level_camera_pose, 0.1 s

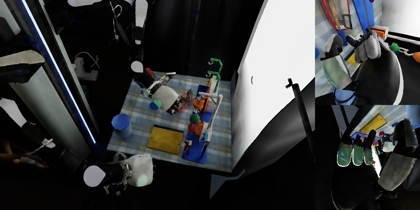R -94 704 300, -16 45 88, -93 -36 1, 48, tips 49 114 70, 59 47 83, 27 85 -4, 45 78 -12, 57 81 -32. L 62 770 582, 4 100 2, 67 -1 -74, 11, tips 38 -92 71, 40 -59 75, 18 -76 6, 34 -76 -8, 48 -75 -21. Camera 815, 0 79 61, 100 0 0
R477676325484545588407464501048t500500500i500500500m500500500r500500500l500500500 L515692395504600502567499426011t500500500i500500500m500500500r500500500l500500500

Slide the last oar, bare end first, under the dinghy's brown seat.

R477676325484545588407464501053i500501500 L514686396503600498567496426018
